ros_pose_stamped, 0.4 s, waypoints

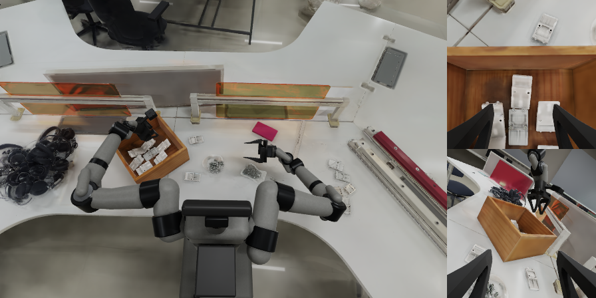R 365 -122 259, -1 100 7, 87 -2 50, 61. L 484 333 211, 36 -43 -83, -77 -64 -1, 57. Camera -163 -9 1229, 48 -1 -88, 2 -100 2
right_pose: {position: {x: 0.3651, y: -0.1222, z: 0.2591}, orientation: {x: -0.338, y: -0.594, z: -0.630, w: 0.369}}
right_gripper: {position: 0.0613}
left_pose: {position: {x: 0.4842, y: 0.3327, z: 0.2106}, orientation: {x: 0.864, y: -0.408, z: 0.269, w: 0.123}}
left_gripper: {position: 0.0566}

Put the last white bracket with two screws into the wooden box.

finished: true
